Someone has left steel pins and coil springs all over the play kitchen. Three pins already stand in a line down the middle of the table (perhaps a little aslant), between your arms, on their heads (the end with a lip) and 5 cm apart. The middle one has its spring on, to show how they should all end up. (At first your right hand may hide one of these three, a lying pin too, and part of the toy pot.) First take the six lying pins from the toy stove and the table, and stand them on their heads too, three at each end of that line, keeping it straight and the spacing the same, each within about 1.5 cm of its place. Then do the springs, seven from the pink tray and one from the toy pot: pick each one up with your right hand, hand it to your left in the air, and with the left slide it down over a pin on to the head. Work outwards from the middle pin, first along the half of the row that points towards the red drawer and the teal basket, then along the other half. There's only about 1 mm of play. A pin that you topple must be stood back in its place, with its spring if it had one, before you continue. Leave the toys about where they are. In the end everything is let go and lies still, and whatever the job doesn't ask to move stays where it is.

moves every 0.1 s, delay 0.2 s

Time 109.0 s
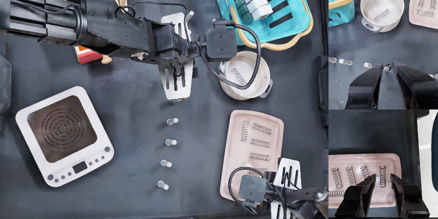C576 R597673221500600499479499402029 L548650287563577504507500400013

R503507503 L495510498
R503507503 L495509498
R503505503 L495508497
R504504504 L495508497
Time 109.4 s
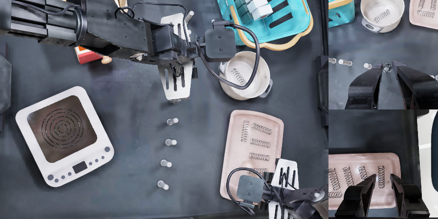C576 R597675221500600499479499402028 L549650287564577504507500400013

R504504504 L495507497
R504504504 L495507498
R504504504 L496507498
R503503502 L497505498
R502502502 L498503498
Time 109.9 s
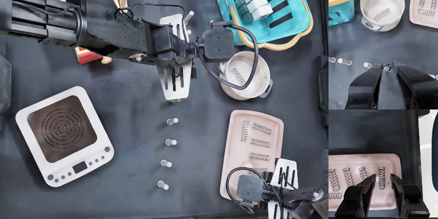C576 R597675221500600500479500402028 L548652287563578504507500400013

R501501501 L498502498
L499501498
hold
hold
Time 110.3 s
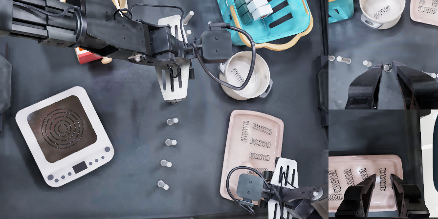C576 R598676222500600500479500402028 L547652287562578504507500400013

hold
hold
hold
hold
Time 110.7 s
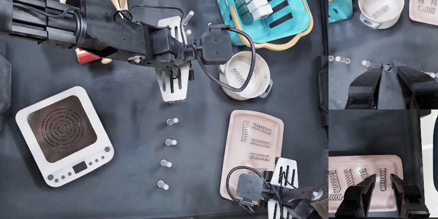C576 R598676222501600500479500402029 L547652286562578504506500400013

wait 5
R500500500499499500471 L500503500
R500500500499500500471 L499506500500500501490
R500500499499500500484 L499507500
R500500500500500500486 L499505500
R500500500500500500486 L499505500500500502490
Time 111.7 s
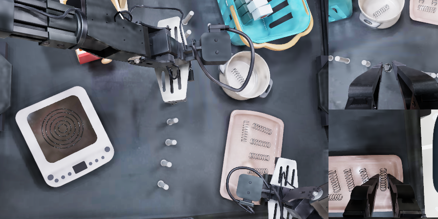C576 R598676222500600500479500402014 L547653286562578504507500400013

R500500501500500500486 L498505500
L498505500
L499505501
L498505500
L499503500
L499504500
L499504501
L499504500
hold
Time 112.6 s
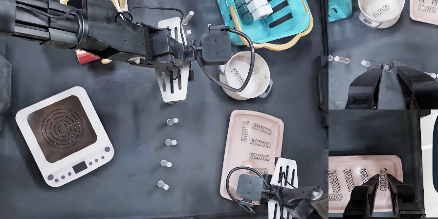C576 R598676222500600500479500402014 L547655286561579504507500400013

L502496500
L502496501
L502496500
L502496500
L501497501
L501497501
L501497501
L501497500
L500497500
hold
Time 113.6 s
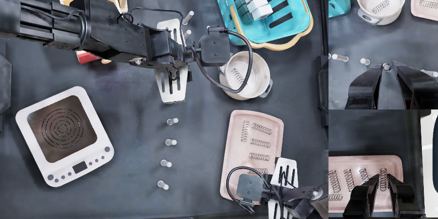C576 R598676222500600500479500402014 L547655286560580504506500400013

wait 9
L500504500
L500508500
L500514500
L498523500
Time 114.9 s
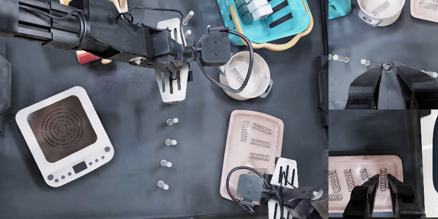C576 R598676222500600500479500402014 L548654286562579504506500400013

L496528500
L496529500
L496526500
L496523500
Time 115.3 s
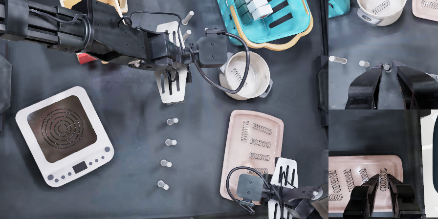C576 R598676222500600500479500402014 L548660286562578504507500400013

R500493500498498503490 L495519500
R500488500495496506490 L495516499
R496480502491492511490 L496512499500500501515
R493475505489491515490 L495511500500500502515
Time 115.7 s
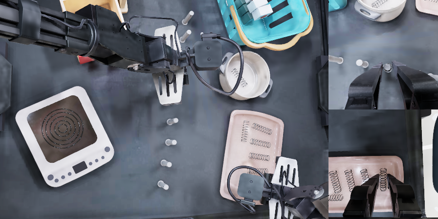C576 R598675222499600498481498402014 L548664286562578504507500400013

R488478515489492518490 L495510500500500502512
R484482522490492520490 L495509500
R481487530492494521490 L495499499500501500500
R480489534493495521490 L496489498501501498500
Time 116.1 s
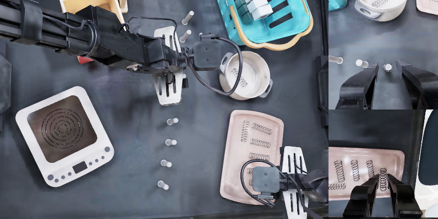C576 R595668227481597484495483402014 L548665286563578504507500400027

R485493523496496515490 L499486500500500497500
R485494524497497516490 L503480496500501494500
R484494528499497518490 L505475493500502493500
R485494523499498515490 L504479493500502494500
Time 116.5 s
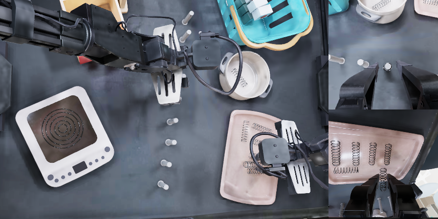C576 R590666237463590477505477403014 L548661286565576504507500400027

R485494525501498515490 L511481488501503492506
R483494529502498518490 L516482484501505489506
R486495524501499514490 L514486486501504491500
R485494525503500515490 L517486483501505488505
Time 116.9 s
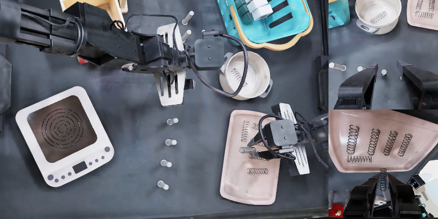C576 R585665247447581476513480403014 L551654283572569503504501400032

R483494529505499517490 L522485482502506484500
R486495524504499514490 L518490484502505487500
R485494526505500514490 L517494482503506487505
R485494528508499514490 L517495480504506485500
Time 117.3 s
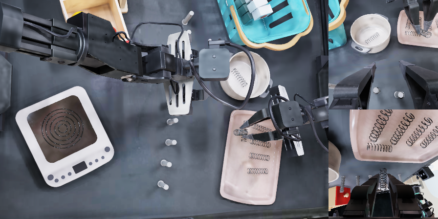C576 R579663257433571479515486402014 L558648279583556501499503400037

R487496523506501511490 L513497484503504488500
R488496521504503508490 L512499486503503489500
R488495518503503507490 L511501488503502490500
R488495516503503506490 L510502488503502491500
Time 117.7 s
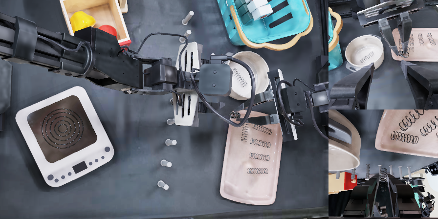C576 R575660265423562484517496402014 L564645274591542499495508400041

R489494511501502505490 L506506491502501495500
R489492506500501504490 L504507494502501497500
R490492504500501504490 L503507496
R489491502500501504490 L503506496501501499500
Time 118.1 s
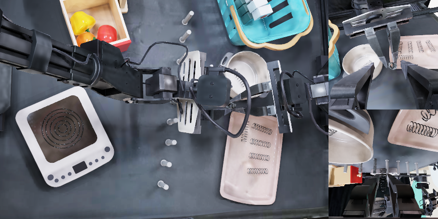C576 R572659270420558488515499401014 L567646271594535499495512401041

R490492501500501503490 L501505496
R489490500 L502501497
R490490499 L502500498
R489489499 L501501498
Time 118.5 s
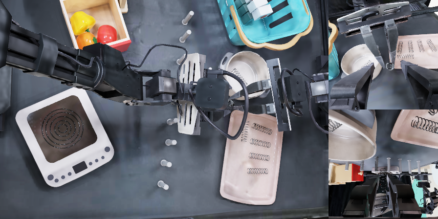C576 R571657271419557489514500401014 L567647271594534499495513401041

R490489498 L501501497
R491490498 L501499497
R493492499 L501500498
R493494499 L501499499
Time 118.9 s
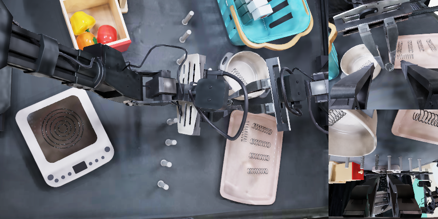C576 R570656271419557489513500401014 L567648271594534499494513401041

R494495499
R493494498
R493494499
R495497499
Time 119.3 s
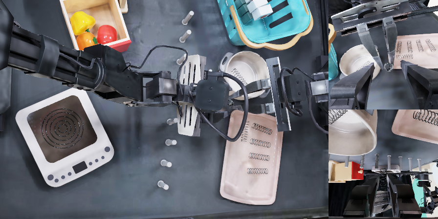C576 R569655271418557489514500401014 L567648270594534499494513401041

R496498499
R498499499
hold
hold
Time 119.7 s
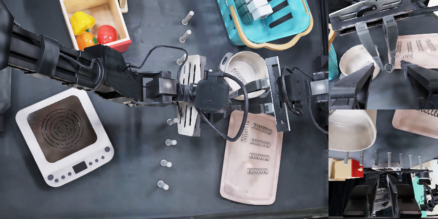C576 R568654270417555489513500401014 L567648270594534499494513401041

R501502499
hold
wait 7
L500500500500500499460
L500500500500500499460
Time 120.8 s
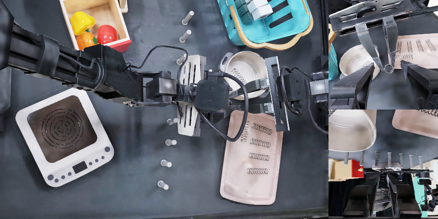C576 R568654270417555489513500401014 L567648270594534499494513401041

L500501500500500500473
L500500501500499500488
L500501502500499501488
L500501501500500500489
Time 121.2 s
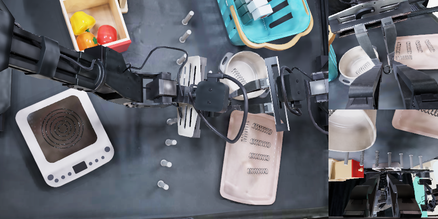C576 R568654270417555489513500401014 L568647270594533498494513401013

R500500500500499500514
R500500500500499500511
R500499501500500500508 L499501502
hold
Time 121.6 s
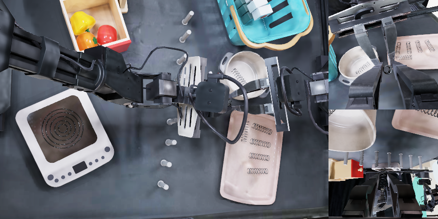C576 R568654270418555488515500401024 L568647270594533498494514401012

hold
hold
R507497499496502498500 L494501502499500506490
R513494498493504495500 L490501505497499510490
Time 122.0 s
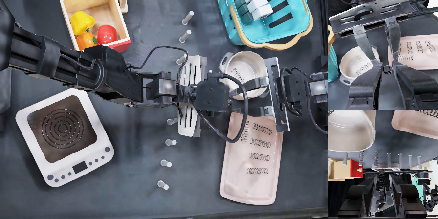C576 R568654270418556488514500401024 L568647270594533499494514401012

R523496488490504490500 L486496515496497515490
R529500479489503485500 L485492524496495518490
R532506469491499483500 L487488531496493517490
R530508465492497484500 L490486532497493515490
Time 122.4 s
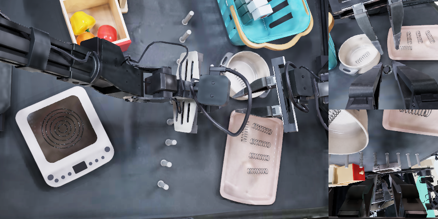C576 R574652267423562486507487401024 L563650274587550499495508400012

R525507468493497486500 L493486530497494512490
R523505467494496486500 L494486529497493511490
R523506466496496485500 L494487529496492511490
R523506465497495485500 L494486529497492510490
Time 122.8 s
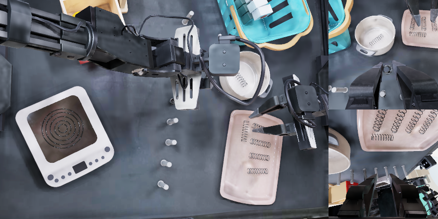C576 R584655257437575479507478403024 L558648285576565504502503400012

R523507465499495485505 L495488527499493509490
R523508467500496485505 L496490524499494507490
R521508469501496486500 L498492520499495506490
R514506479501496491500 L500492513499496503490
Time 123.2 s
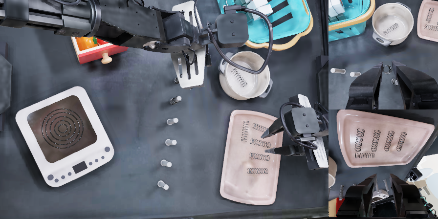C576 R593658245453585475506474404028 L555647295566575508512500401012

R512507483502497491500 L500497508500498502490
R510507485503499491500 L501500504500499502490
R511507484503499491500 L502501503
R509506487503499492500 L502501503500499502490
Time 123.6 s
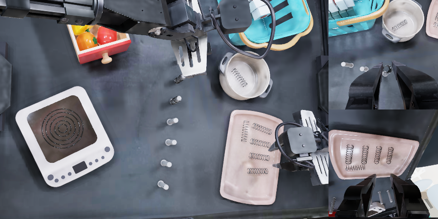C576 R598660239465590475505476403028 L553647299562578510515500401012

R507505489502499493500 L502500503
R505504493502499496500 L503498502
R503505495502500496500 L503497502
R503506495502501495500 L503497501
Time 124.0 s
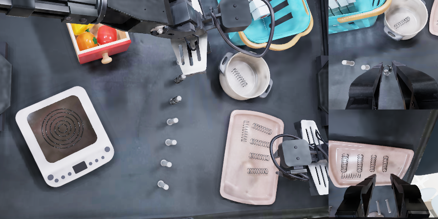C576 R601662235472593478504478402028 L553648300560579510516500401012

R504507495503501494500 L503496500
R503507495503501494500 L503496500
R503506495502500496500 L503496499
R502503497 L503497500
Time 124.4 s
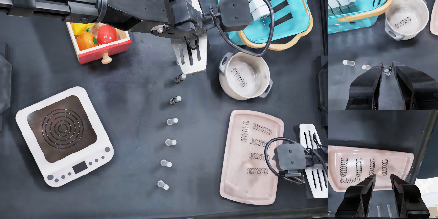C576 R602664234478596481501481402028 L553648300561579510516500401012

R501501498 L501499500
L501499500
hold
hold
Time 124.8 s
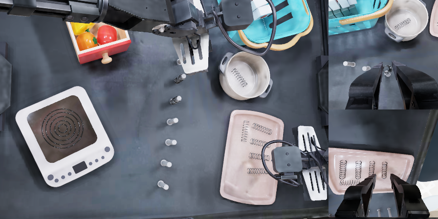C576 R602665234479596482500482402028 L554648300561579510516500401012

hold
hold
hold
hold
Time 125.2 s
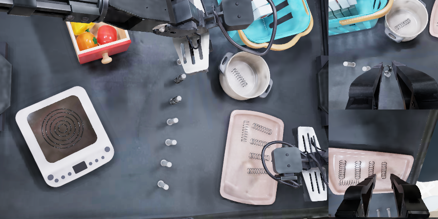C576 R602665234479596482501482402028 L554648300561579510516500401012

hold
R496506497505501493500 L497501498
R493512495510501487500 L494503497
R493515495513501483500 L491505495
R495514497513501483500 L489506494
R497509499508501489500 L491504494
R499507500504500495500 L493504495
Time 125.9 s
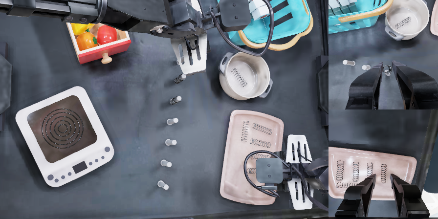C576 R600670232497600496497496400028 L552649300561579511516501401012

R500507501 L494504494
R500507500 L495503493
R500508500 L495506494
R500508501 L496506494
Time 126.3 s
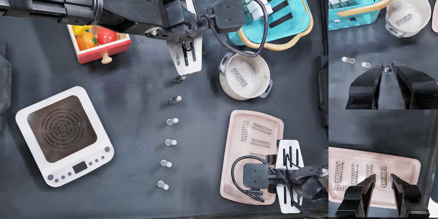C576 R600673232501600500497500400028 L551651300561579511517501401012

R501506502 L496505494
R502505502 L497506494
R503505502 L496506494
R503504503 L496507494
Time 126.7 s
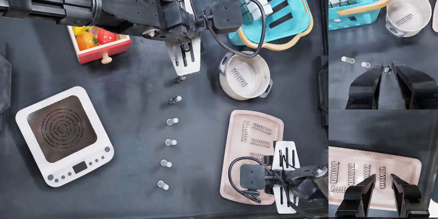C576 R599675231501600499497499400028 L551651300562578511517501401012

R503503504 L496507494
R504502504 L496507494
R504502504 L496506494
R504502503 L496506494
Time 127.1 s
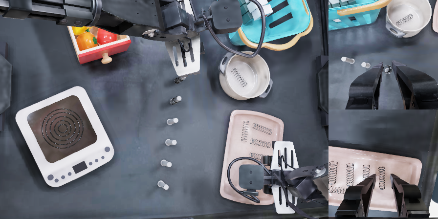C576 R599675231500600499497499400028 L552651300562578511517501401012

R504502504 L497504495
R503501503 L498502497
R502500502 L499501498
hold
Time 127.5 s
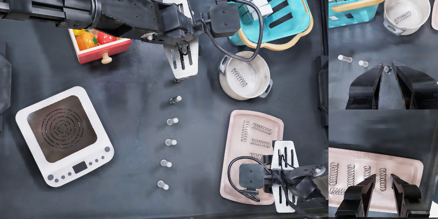C576 R600676232501600500497500400028 L551653298561579510516500401012

hold
hold
R499498499
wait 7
R499500500500501500471 L500502499499500501490
R500500500500501500471 L499506500
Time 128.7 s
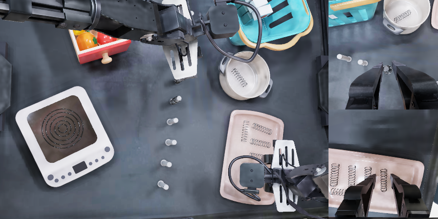C576 R600676232501600500497500400028 L551653298561579510516500401012

R500500500500500500485 L500505501
R500500500500500500486 L500504501
R499499500500500500486 L499505501
R500500500500500500486 L500503502
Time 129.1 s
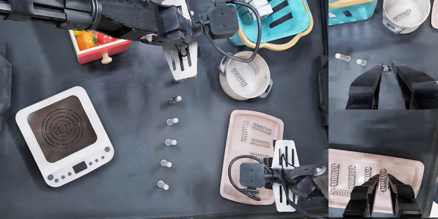C576 R600676232501600500496500400014 L550654298560579510517499401012

L499504501501500502490
L500502502
L500502501
hold
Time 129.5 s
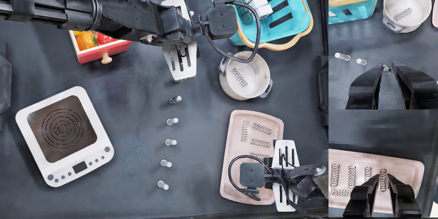C576 R600676232501600500496500400014 L550655298559580510517500401012

L502499500
L502498500
L502498500
L502498500
L502499500
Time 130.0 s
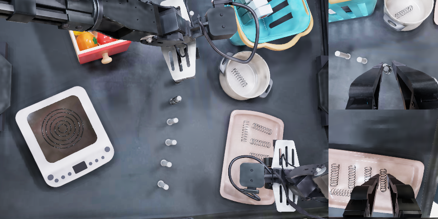C576 R600676232501600500496500400014 L550655298559580510517500401012

hold
hold
L501498500
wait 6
L500504501
L499508500
L499514501499500499490
L497520500
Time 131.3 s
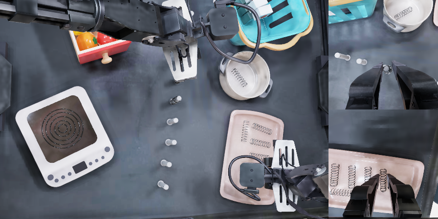C576 R600676232501600500496500400014 L551655298559580510516500401012

L494526500
L493527502
L494524502
L494521502
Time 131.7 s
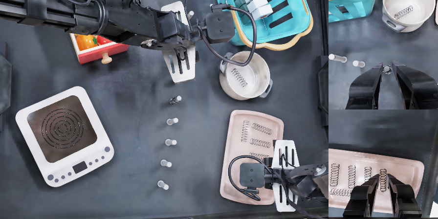C576 R600676232501600500496500400014 L552661298561579510516499401012

L494517502
L494513502
R500493500497498504490 L494509502500500501516
R499487500494496508490 L493507502500500501516
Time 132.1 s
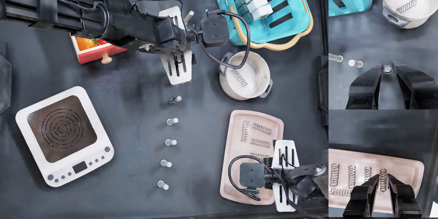C576 R600676232501600500496500400014 L552665298561579510516499401012

R498482505491494513490 L493507502500500501512
R497480508490494515490 L494505502
R491483519491496518490 L494494502501500499500
R487488528492498519490 L497480500501500496500
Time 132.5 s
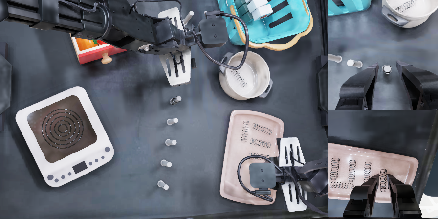C576 R598669231487599489505490401014 L551666298561578509516499401027

R481492534493499521490 L502469495501501492500
R480495538495500521490 L506464489501503490500
R487499527497501514490 L505474490501503493500
R487500528499502514490 L508480481501505492506
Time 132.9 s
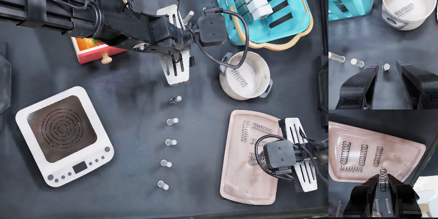C576 R591664241463590478513482402014 L552659297566574510515500401027

R485500531500501516490 L512482475502507489506
R487500526500501513490 L511484478502506490500
R486500529502502514490 L512485475502507488505
R485500532503501516490 L515484472503508484500
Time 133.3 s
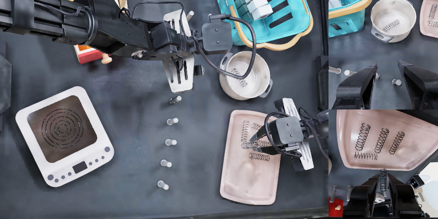C576 R585663250446581477516483403014 L556653290574567507508501400032

R488500527503502513490 L512486477502507487500
R487500528504501513490 L513488473503508486500
R486500531506501514490 L514491471505508485500
R490502526505502510490 L511494476503505488500
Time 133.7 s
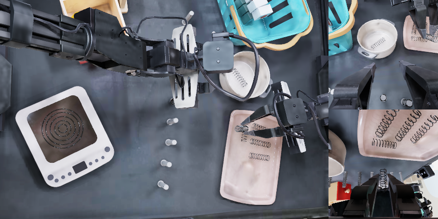C576 R579661258432570480518490402014 L561648283584554503501504400037

R491502524504503507490 L509497478503504489508
R491502521503504505490 L509499483503503490508
R491502520502504505490 L507500484503503491505
R492500515501503504490 L504503487502502494500
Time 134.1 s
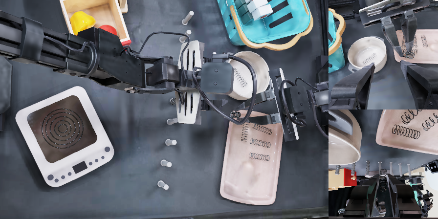C576 R574658266422560485518497402014 L566646275592540501496510401044

R493499511501503503490 L503505492502501496500
R494499508 L501506495501501497500
R494498506500502501490 L501506495
R496500505 L499505497
